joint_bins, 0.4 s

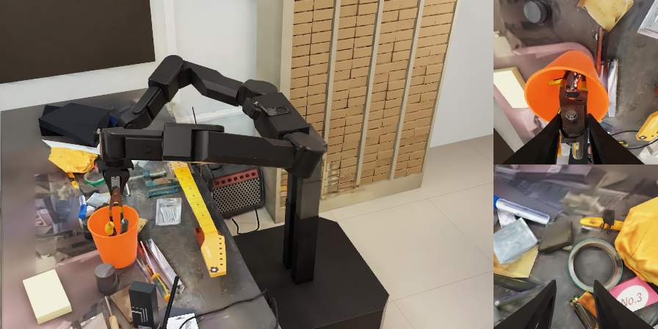R joints -100 41 110 -91 -106 -32 33, 708 -209 76, 62 17 -77, 26 -97 0, 39. L joints 115 -13 -125 38 115 -69 -89, 701 173 224, 11 17 -98, -99 -4 -12, 28. Torso joints 180. Base. Camera 768 1610 1267, -26 -78 -56, -95 32 0

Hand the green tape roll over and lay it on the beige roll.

128 128 128 128 128 128 128 99 126 132 121 122 134 125 127 0 128 128 128 128
